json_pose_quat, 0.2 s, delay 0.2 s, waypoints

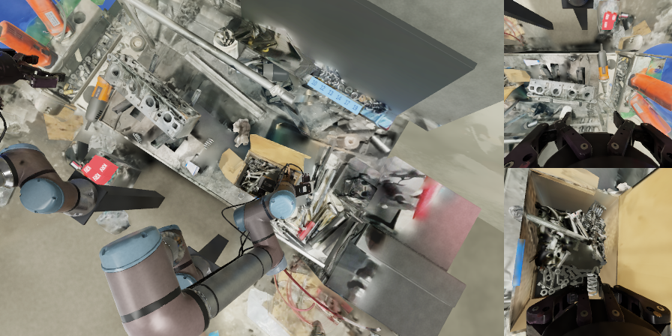R 503 -383 52, 33 5 -94, 93 14 34, 22. L 371 339 421, 51 -1 -86, 1 100 -1, 88. Camera 362 -325 1170, 10 7 -99, 54 -84 0
{"right": {"position": [0.503, -0.383, 0.052], "rotation": [0.112, 0.643, 0.746, 0.131], "gripper": 0.022}, "left": {"position": [0.371, 0.339, 0.421], "rotation": [0.262, 0.004, 0.965, -0.004], "gripper": 0.088}}

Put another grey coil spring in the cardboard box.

{"right": {"position": [0.505, -0.383, 0.069], "rotation": [0.112, 0.644, 0.745, 0.131], "gripper": 0.043}}
